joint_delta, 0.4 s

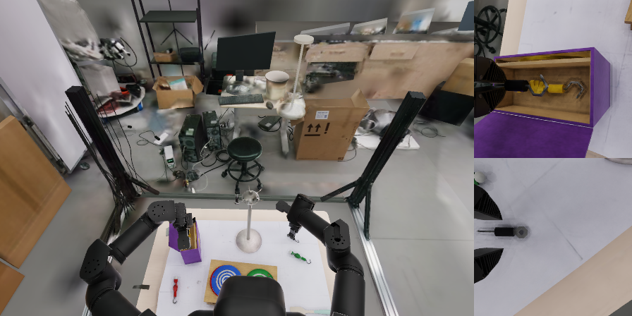R joints -83 -23 104 -53 -44 61 46, 564 -262 51, 0 0 -100, 78 -62 0, 33. L joints -77 56 -76 -91 -39 -42 -69, 526 284 181, 34 6 -94, -20 98 -1, 3. Camera -75 20 1256, 71 2 -71, 2 -100 -1

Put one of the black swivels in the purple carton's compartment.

R541527491561501472486493 L531500488512457513543497
